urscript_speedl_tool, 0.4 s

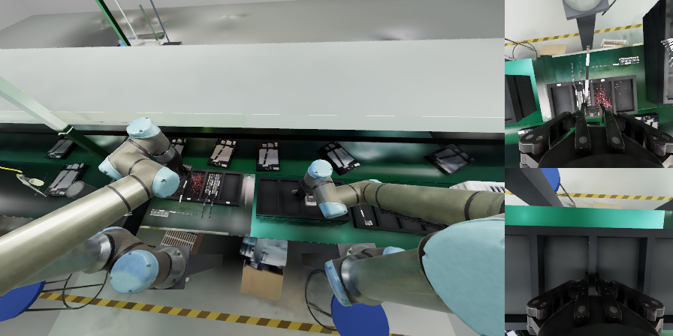R 221 799 263, 0 100 0, -100 0 7, 15. L -347 641 333, 1 100 0, -98 1 22, 32. Camera 916, -4 87 49, 100 5 0

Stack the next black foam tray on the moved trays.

speedl(in_tool([-0.002, 0.001, 0.004, 0.00, 0.00, 0.00]), a=5) # right
rq_move(255) # right
speedl(in_tool([0.067, 0.301, -0.007, -0.01, 0.00, 0.13]), a=5) # left
rq_move(254) # left
